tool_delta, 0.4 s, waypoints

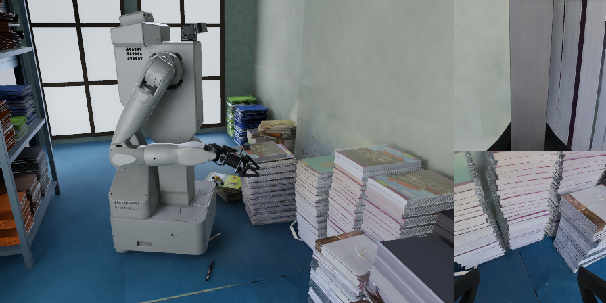R 134 620 1437, 92 38 -11, -10 -3 -99, 89. L 57 713 1926, 100 0 6, 0 100 0, 19. Camera 1159, 0 34 94, 100 0 0

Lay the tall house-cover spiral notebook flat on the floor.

R498490494507497507500 L500479501505500500481
